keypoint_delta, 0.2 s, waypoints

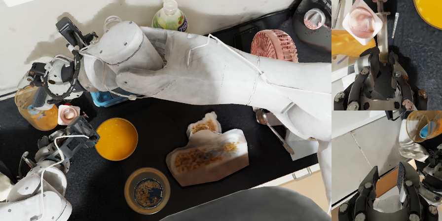R -266 646 270, -87 49 -1, 48 84 -26, 35. L -262 860 226, -10 72 69, 57 61 -55, 13. Camera 896, 0 94 33, 100 0 0

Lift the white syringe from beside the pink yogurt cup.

R503499501499499488507509505 L498501485509480523510486513
